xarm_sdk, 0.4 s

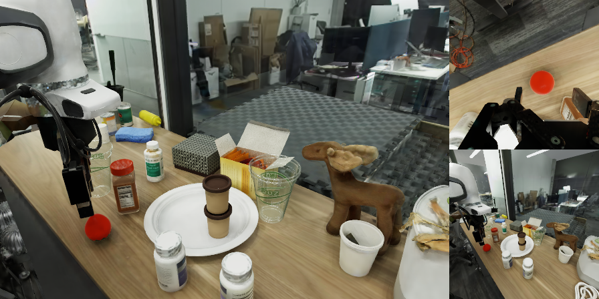R 451 136 82, 0 0 -100, 41 91 0, 68. Camera 304 -337 392, 65 62 -44, 69 -72 -1
arm.set_servo_cartesian([451.0, 136.2, 82.2, 180.0, -0.3, 155.6])
arm.set_gripper_position(697)

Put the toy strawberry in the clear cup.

arm.set_servo_cartesian([455.1, 134.2, 81.2, 180.0, -0.3, 155.1])
arm.set_gripper_position(698)
